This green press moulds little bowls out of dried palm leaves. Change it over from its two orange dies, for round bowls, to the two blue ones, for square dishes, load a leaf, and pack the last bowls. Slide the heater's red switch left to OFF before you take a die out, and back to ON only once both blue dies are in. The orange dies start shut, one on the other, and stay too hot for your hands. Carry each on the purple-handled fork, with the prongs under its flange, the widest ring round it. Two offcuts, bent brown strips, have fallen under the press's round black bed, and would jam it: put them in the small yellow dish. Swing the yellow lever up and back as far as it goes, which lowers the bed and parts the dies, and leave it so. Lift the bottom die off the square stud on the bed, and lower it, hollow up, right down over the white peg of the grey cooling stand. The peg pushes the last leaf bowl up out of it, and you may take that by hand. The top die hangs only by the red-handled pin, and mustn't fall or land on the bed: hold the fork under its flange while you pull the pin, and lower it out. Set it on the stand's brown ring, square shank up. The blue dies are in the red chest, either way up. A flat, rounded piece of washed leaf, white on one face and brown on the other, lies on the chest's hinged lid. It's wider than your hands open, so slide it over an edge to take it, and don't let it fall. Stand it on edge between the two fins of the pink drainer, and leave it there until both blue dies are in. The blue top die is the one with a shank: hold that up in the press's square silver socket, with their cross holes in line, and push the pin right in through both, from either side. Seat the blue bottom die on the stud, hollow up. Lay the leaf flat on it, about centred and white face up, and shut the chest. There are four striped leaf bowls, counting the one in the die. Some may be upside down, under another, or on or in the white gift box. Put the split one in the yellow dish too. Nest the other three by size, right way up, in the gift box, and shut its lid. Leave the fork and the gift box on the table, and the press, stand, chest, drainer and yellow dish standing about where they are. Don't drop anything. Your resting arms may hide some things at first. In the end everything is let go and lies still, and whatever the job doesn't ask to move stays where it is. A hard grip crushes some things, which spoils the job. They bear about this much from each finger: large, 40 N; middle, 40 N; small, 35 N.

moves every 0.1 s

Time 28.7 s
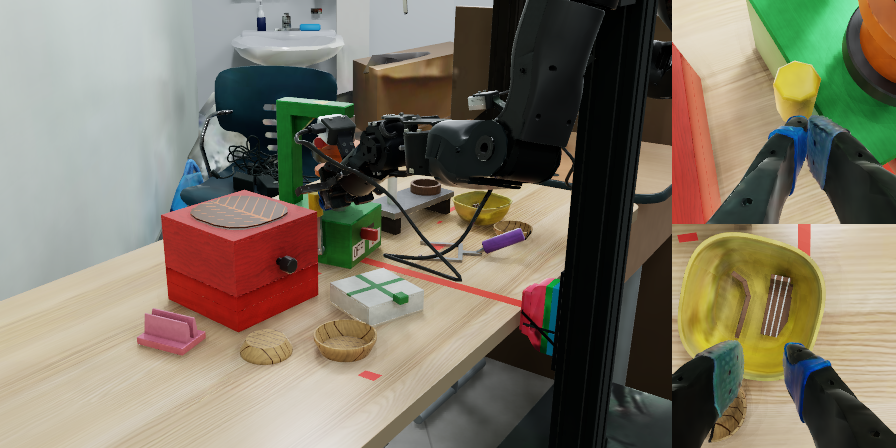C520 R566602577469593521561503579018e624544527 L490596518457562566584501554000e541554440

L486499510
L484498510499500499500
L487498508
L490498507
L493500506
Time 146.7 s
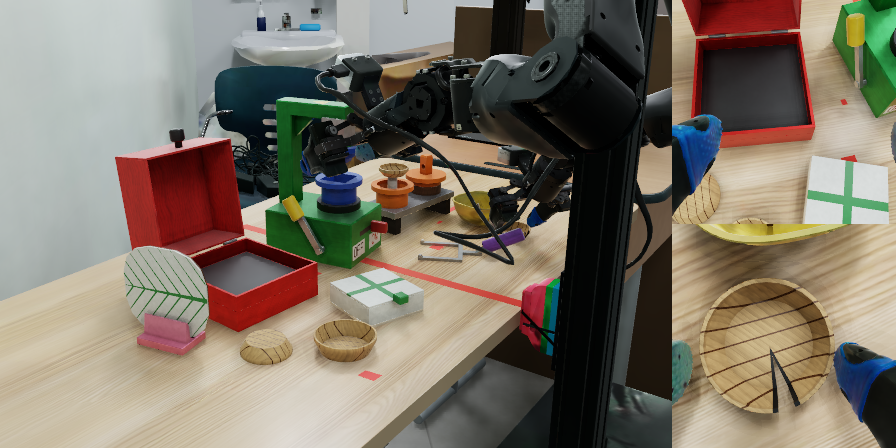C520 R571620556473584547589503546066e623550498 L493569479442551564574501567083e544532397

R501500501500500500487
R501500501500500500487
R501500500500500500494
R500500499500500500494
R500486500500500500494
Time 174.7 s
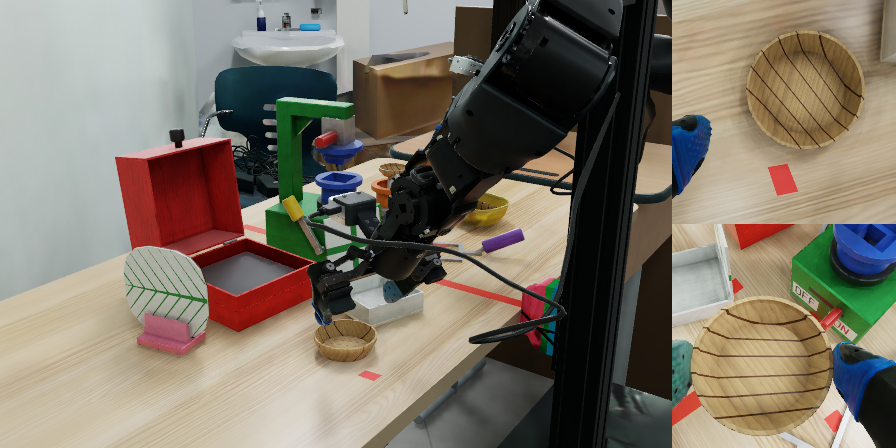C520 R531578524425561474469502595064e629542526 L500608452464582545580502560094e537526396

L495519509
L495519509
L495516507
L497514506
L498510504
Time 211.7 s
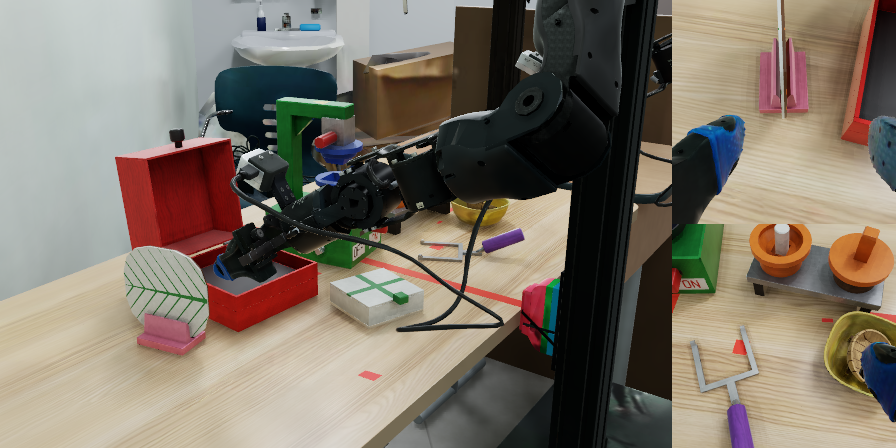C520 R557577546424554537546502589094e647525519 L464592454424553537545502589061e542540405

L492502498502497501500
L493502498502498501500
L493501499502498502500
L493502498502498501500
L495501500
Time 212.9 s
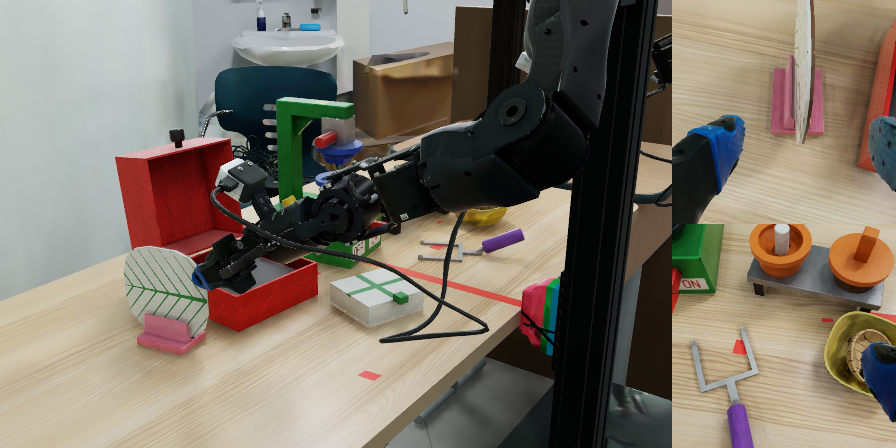C520 R557577546424554537546502589094e647525519 L457595454421550536542500591061e539543410

L485511508
L487509507
L489508505
L492506504
L495504503
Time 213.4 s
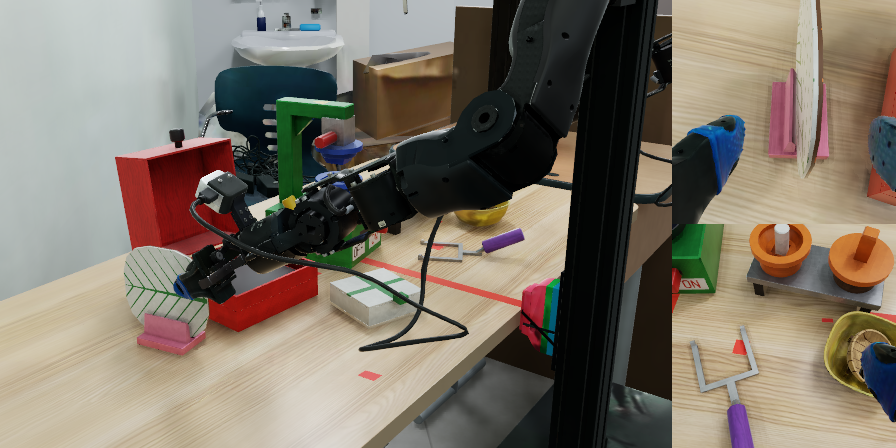C520 R557577546424554537546502589094e647525519 L452599456421550536541500591061e534545416

L497502502
L499501502
L500501501499500501460
L500501502499500501460
L500501501500500500460
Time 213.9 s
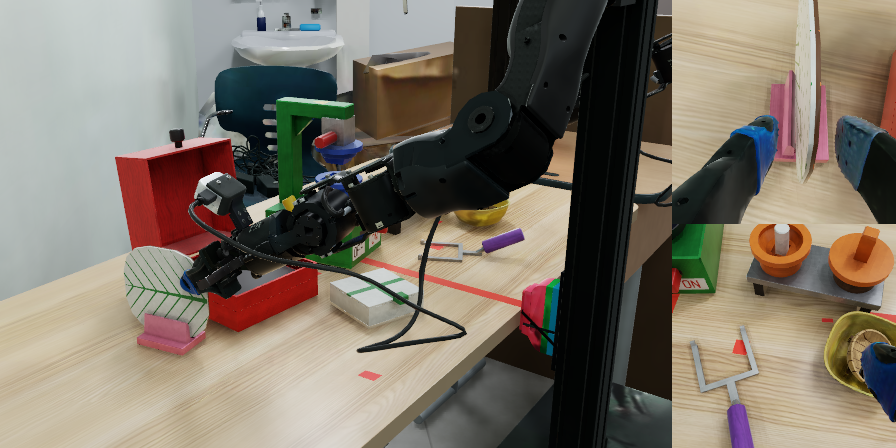C520 R557577546424554537546502589094e647525519 L451599457421550535541500591022e534545417

L500500500500500500471
L500500500500500500485
hold
hold
hold
L500490499
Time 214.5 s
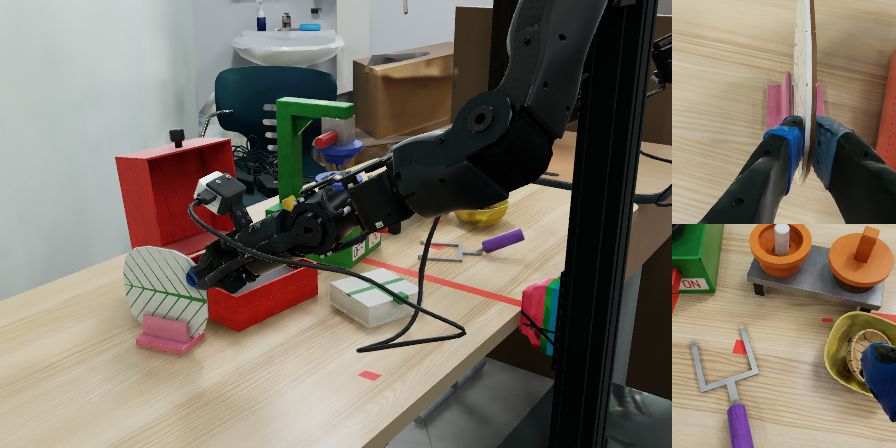C520 R557577546424554537546502589094e647525519 L451599457421550536541500591004e534545416

L500480497
L499472498
L499471499
L508478506496504507497
L515485511492508513497
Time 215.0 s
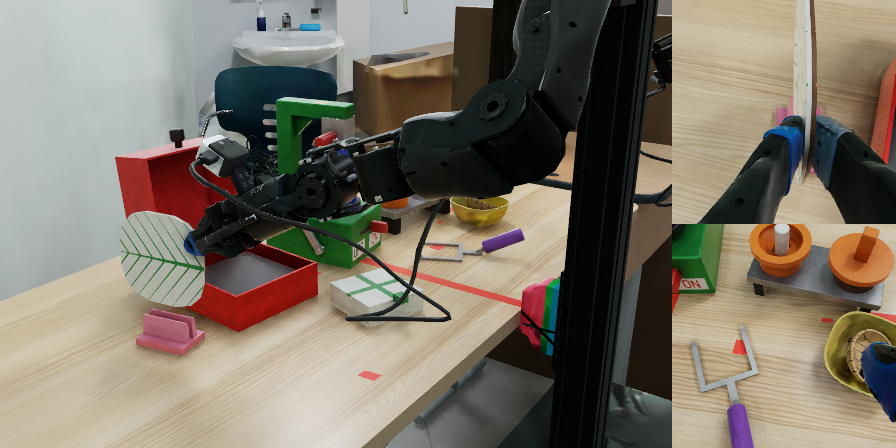C520 R557577546424554537546502589094e647525519 L451588457420548535542504591004e535542411

L522492514490511514497
L523493514490511513497
L521491513491510514497
L521490513491510514497
L522492513491510514497
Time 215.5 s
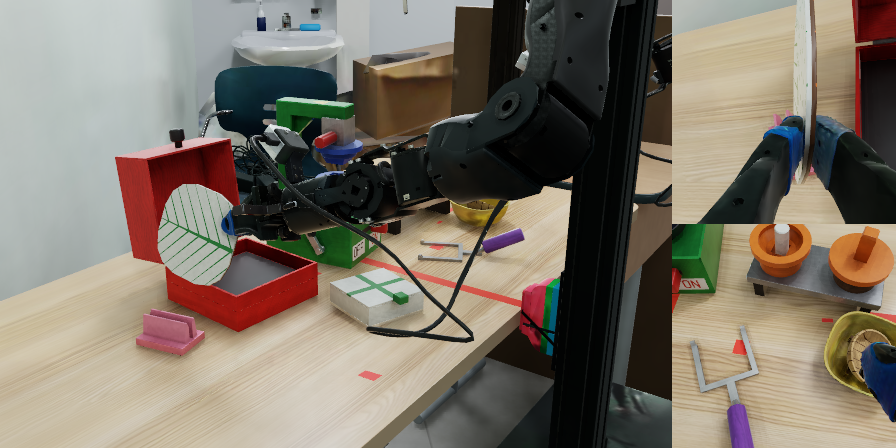C520 R557577546424554537546502589094e647525519 L462583464416533542552535578004e539541407

L521491513491510514497
L521492513490510514497
L521491513490510514497
L522492513491510513497e509501497
L522492512491510513497e511502498
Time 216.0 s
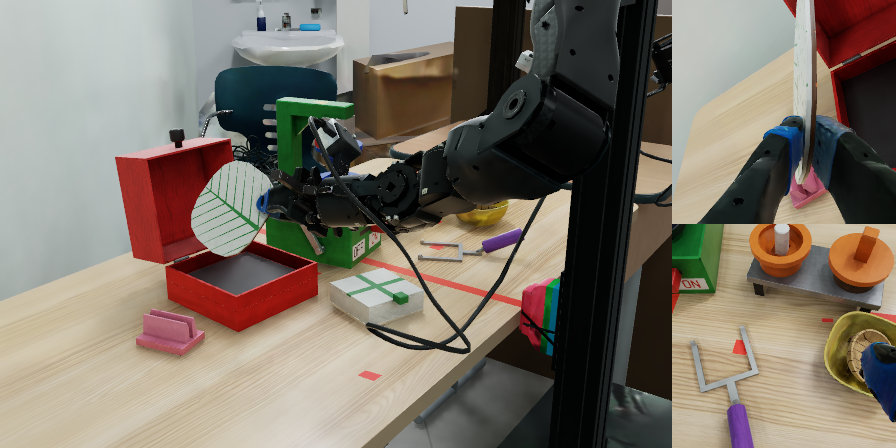C520 R557577546424554537546502589094e647525519 L472578470417520553552562559004e541540405

L521493511491509513497
L521492512491509514497
L523494514491510513497
L523495514491509513497e513505501
L523495515491509514497e518508503
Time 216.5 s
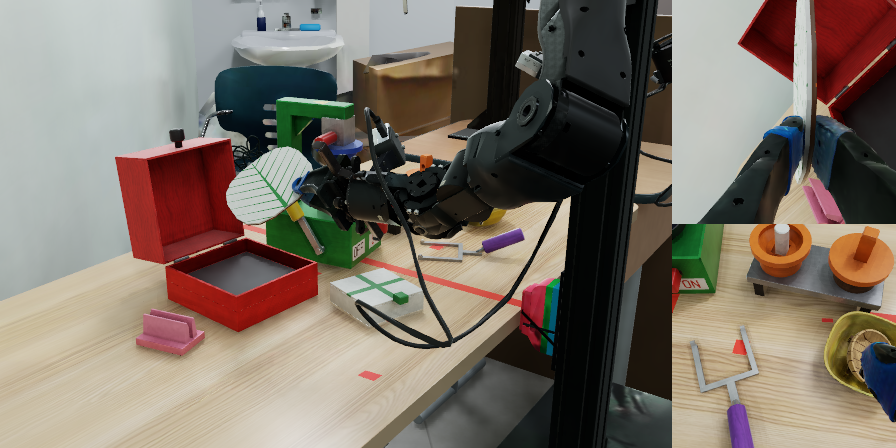C520 R557577546424554537546502589094e647525519 L483574477424509564541583537004e545540404

L524498516492508512497
L524500517491508513497
L527501520491509513497
L528506522492509512497e518511511
L527508522492508512497e521513514
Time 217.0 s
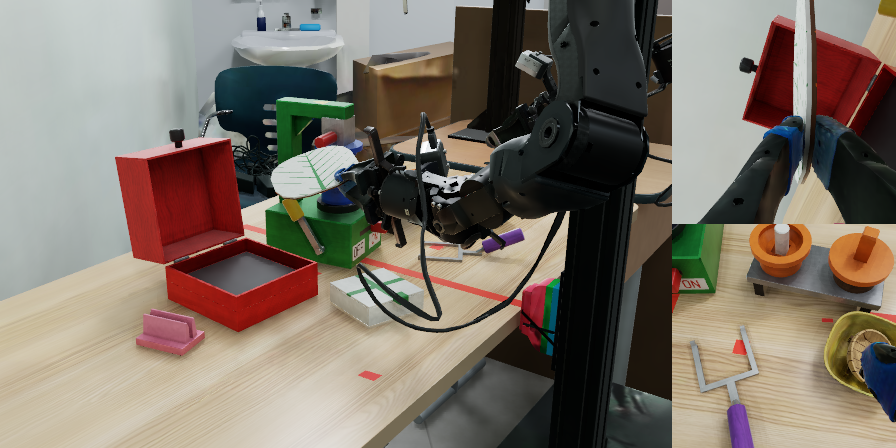C520 R557577546424554537546502589094e647525519 L496574488434502575523596518004e550544408

L518509514494504507497
L518512514495504506497
L522514519494505508497
L524514522495505507497
L514508513497503505497e511507512
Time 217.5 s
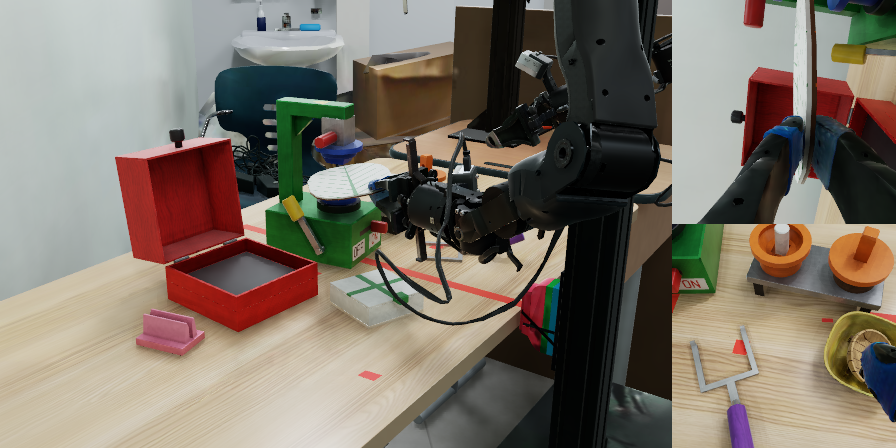C520 R557577546424554537546502589094e647525519 L507580497441502580512599506004e556549414

L510507510497503504497e509505510
L510507510497502504497
L512508510497502504497
L510505509498502503497
L507504507498502503497
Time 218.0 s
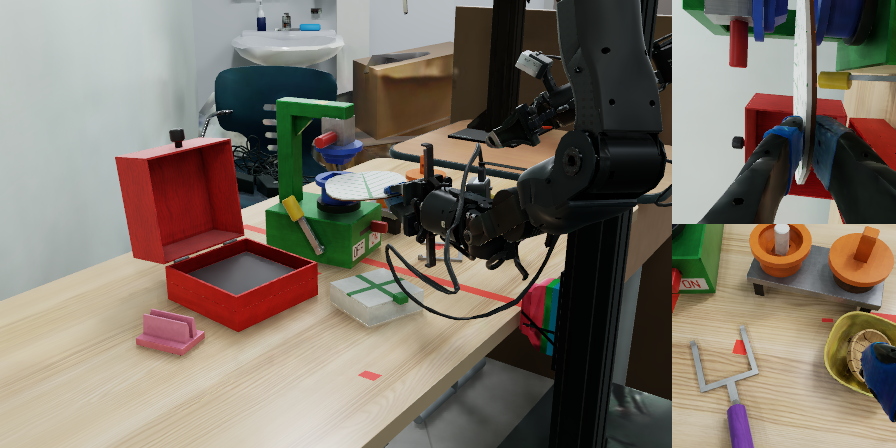C520 R557577546424554537546502589094e647525519 L512583501444503583505600500004e558551418

L505503506498501503497
L505503506
L505503506499501501497e490501502
L505502506499502502497e487501501
L505502505499502503497
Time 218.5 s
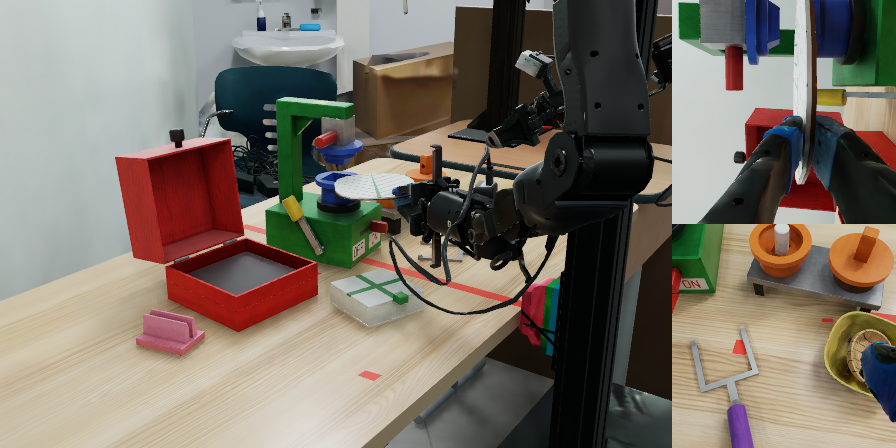C520 R557577546424554537546502589094e647525519 L515584505446502584502600498004e556552420

L502502502
hold
Le494500499
Le494500499
hold
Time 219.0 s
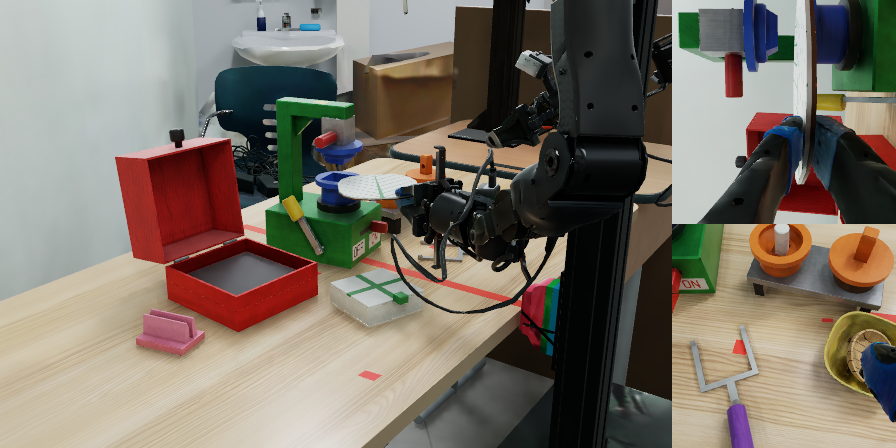C520 R557577546424554537546502589094e647525519 L516585505446502584501600498004e555552420

L498500499
hold
hold
hold
hold
hold
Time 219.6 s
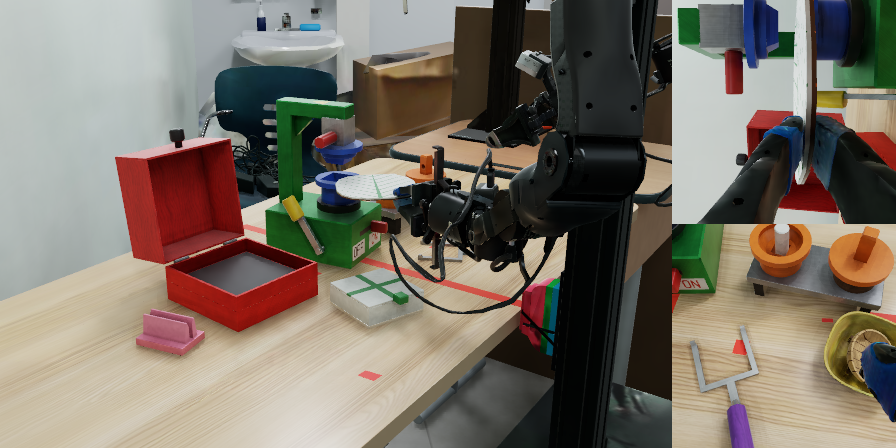C520 R557577546424554537546502589094e647525519 L516585505446502584501600498004e555552420

hold
L494500510
L487500520
L483498526
L485498527
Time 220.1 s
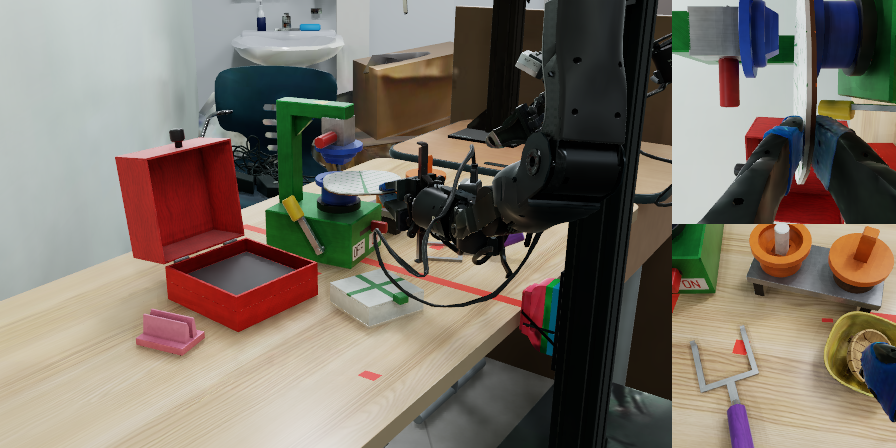C520 R557577546424554537546502589094e647525519 L510585512445502584500600498004e552553426

L485500526e481503521
L485500526e480502522
L486500526
L487501524
L492503519
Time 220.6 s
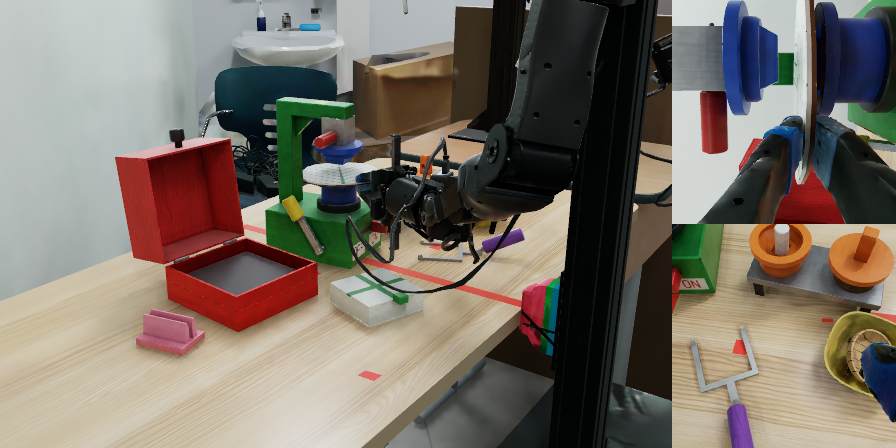C520 R557577546424554537546502589094e647525519 L503585523445502583500600498004e545555437

L494504513
L497504507e491498507
L500501504e491498503
L502499503500502500521
L500501500499500500521
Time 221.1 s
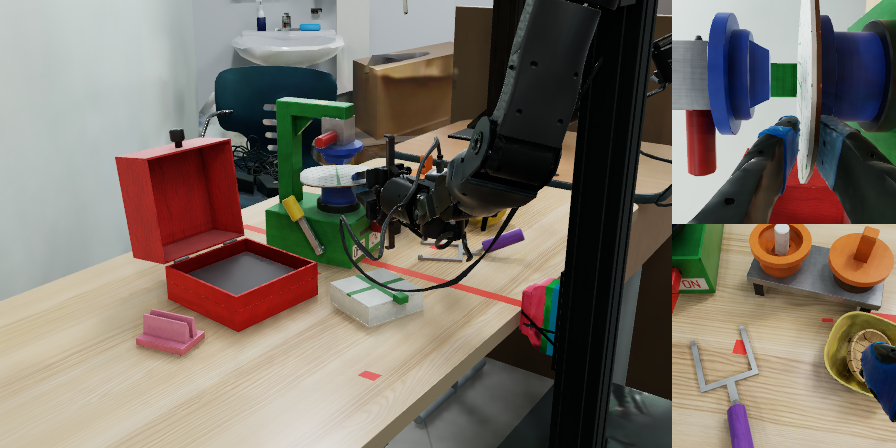C520 R557577546424554537546502589094e647525519 L501586526445502584501600498015e542554440

L500500501499500500515
L502499501
hold
hold
hold
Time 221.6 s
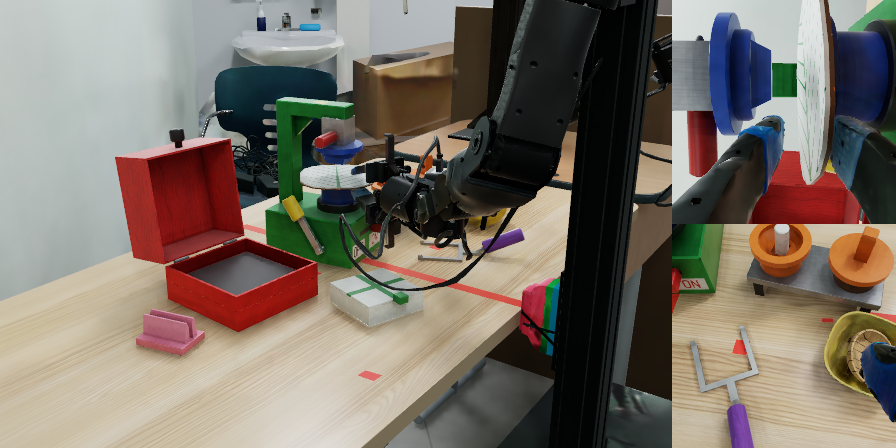C520 R557577546424554537546502589094e647525519 L501586526445503584501600498023e542554439

L506502490
L512502479
L516504473
L517501475
L506495481504497493522
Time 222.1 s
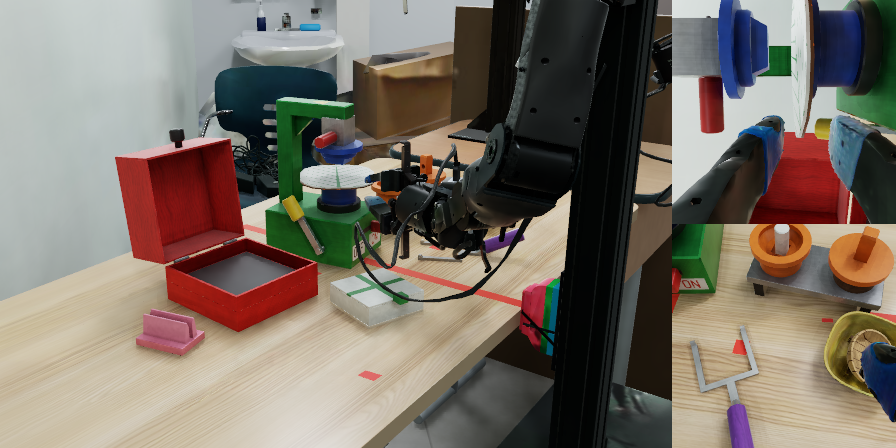C520 R557577546424554537546502589094e647525519 L506586518446503584501600497023e544554431

L495492484507495486522
L488489486509493484512
L485488486509493484500
L486489489509494484500
L483488490509493485500
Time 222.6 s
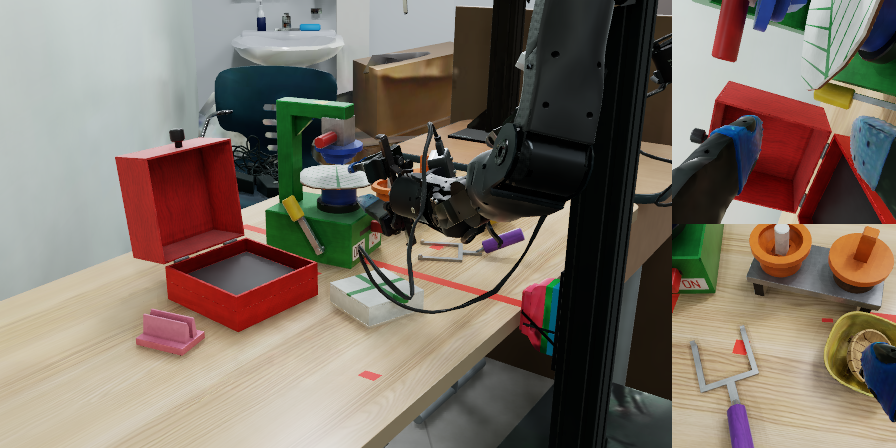C520 R557577546424554537546502589094e647525519 L501583510438507578527595513044e545552424

L480487493509493485500e506500495
L478487494509493484500e506500498
L474488494510492484500
L475487497510493485500
L473488497509493484500
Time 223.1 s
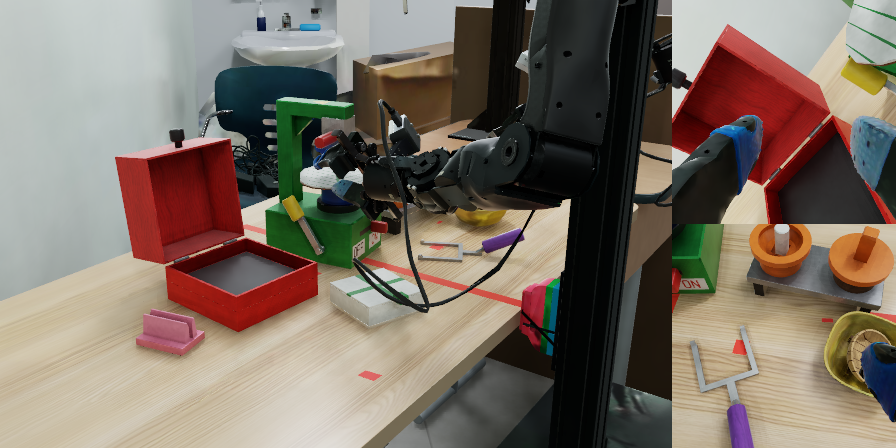C520 R557577546424554537546502589094e647525519 L489578506432516571553578533044e545552423

L472485499510493485500
L472485498510493485500
L473487497509493485500
L472486498509493485500
L471487499509493485500
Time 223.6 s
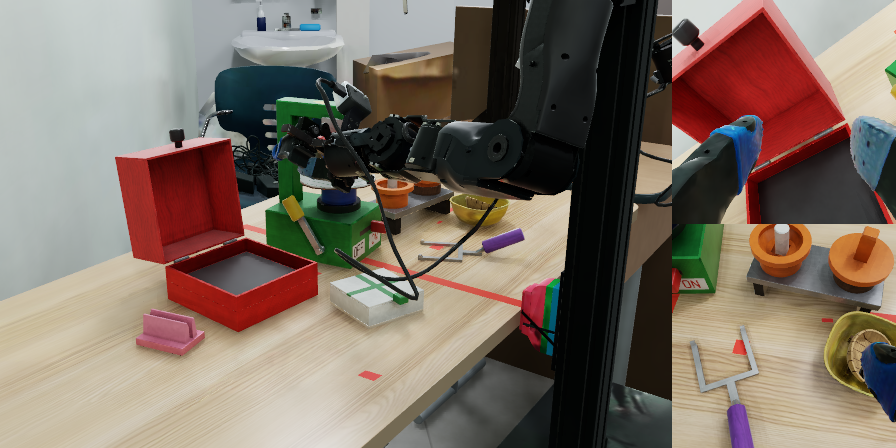C520 R557577546424554537546502589094e647525519 L475573505429525566567554551044e541552426

L469486499509492485500
L469487500509492485500
L468488501509493485500
L467489502509493484500
L465489503509493485500
